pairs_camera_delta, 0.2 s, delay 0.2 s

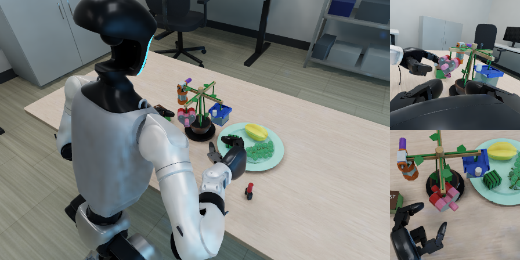R 68 36 728, -46 -59 66, 88 -42 23, 29, tips -34 66 133, -35 101 126, -59 42 53. L -79 -32 875, 99 -12 10, -16 -67 72, 61, tips 29 48 119, 30 118 123, 54 44 49. Camera 694, 0 -73 -68

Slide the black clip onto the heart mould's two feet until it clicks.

R: position x=+51 y=+20 z=-15 rotation rx=-10.3 ry=+4.5 rz=-15.2 grip=+6 thumb thumb_x=+0 thumb_y=+0 thumb_z=+0 index index_x=+0 index_y=+0 index_z=+0 | L: grip=+5 thumb thumb_x=+0 thumb_y=+0 thumb_z=+0 index index_x=+0 index_y=+0 index_z=+0
